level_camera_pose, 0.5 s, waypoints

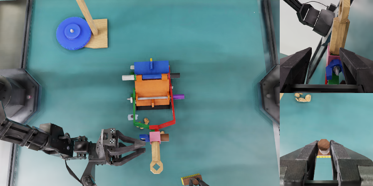R 112 666 -88, -16 71 69, 97 0 23, 14. L -28 675 1, 100 1 2, 0 91 -41, 35. Camera 792, -4 97 22, 100 5 0
R528666228484571569597500523014 L493669250600501502500591459035

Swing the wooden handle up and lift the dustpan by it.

R528666228484571569597500523000 L493672250600500502500591458034
